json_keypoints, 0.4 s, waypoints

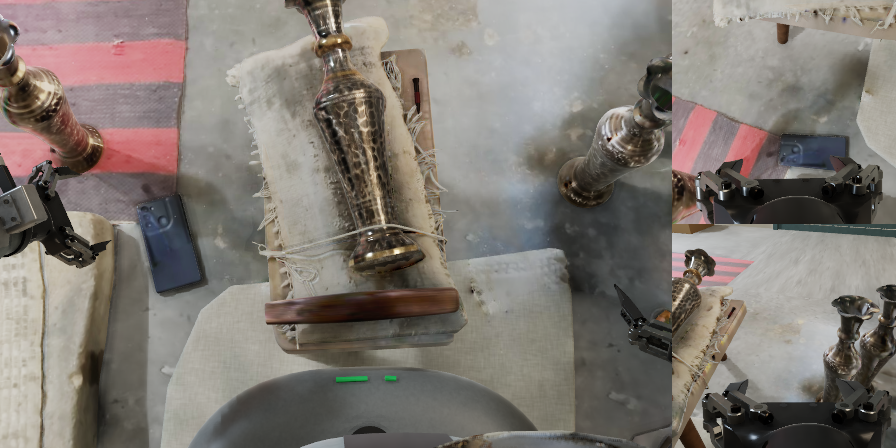R 308 -317 420, 79 26 -56, 31 -95 0, 97. L 407 387 296, 40 -24 -89, -86 -44 -27, 97. Camera 114 48 1273, 28 1 -96, 3 -100 0
{"right": {"points": [213.5, -347.8, 487.4, 289.9, -261.3, 420.5, 326.3, -372.1, 420.3]}, "left": {"points": [358.8, 416.0, 402.6, 356.7, 361.9, 280.7, 456.7, 413.0, 312.1]}}

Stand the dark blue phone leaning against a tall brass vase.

{"left": {"points": [433.8, 346.9, 333.5, 413.1, 338.0, 202.0, 524.5, 345.3, 235.6]}}
